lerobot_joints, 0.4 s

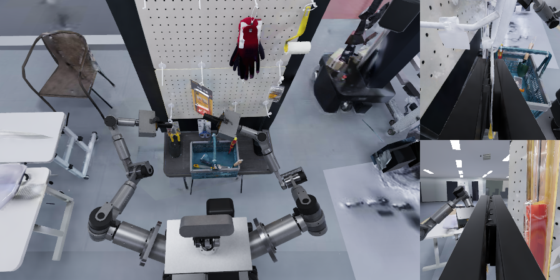R joints 142 -81 -91 -74 103 44 -60, 513 -11 491, 31 93 22, 95 -31 0, 0. L joints 15 93 -136 -69 -44 113 55, 553 189 365, 10 -93 -35, -99 -11 1, 2. Camera -119 -9 1399, 48 -2 -88, -4 -100 0
{"right_j1.pos": 142.3, "right_j2.pos": -80.7, "right_j3.pos": -91.3, "right_j4.pos": -74.3, "right_j5.pos": 103.0, "right_j6.pos": 43.7, "right_j7.pos": -59.7, "right_grip.pos": 0, "left_j1.pos": 15.2, "left_j2.pos": 92.8, "left_j3.pos": -136.4, "left_j4.pos": -69.1, "left_j5.pos": -44.3, "left_j6.pos": 112.8, "left_j7.pos": 55.0, "left_grip.pos": 3}

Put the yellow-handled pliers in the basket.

{"right_j1.pos": 142.2, "right_j2.pos": -80.5, "right_j3.pos": -91.2, "right_j4.pos": -74.2, "right_j5.pos": 103.2, "right_j6.pos": 44.0, "right_j7.pos": -60.1, "right_grip.pos": 0, "left_j1.pos": 13.6, "left_j2.pos": 102.0, "left_j3.pos": -131.9, "left_j4.pos": -86.2, "left_j5.pos": -43.6, "left_j6.pos": 116.8, "left_j7.pos": 42.7, "left_grip.pos": 0}
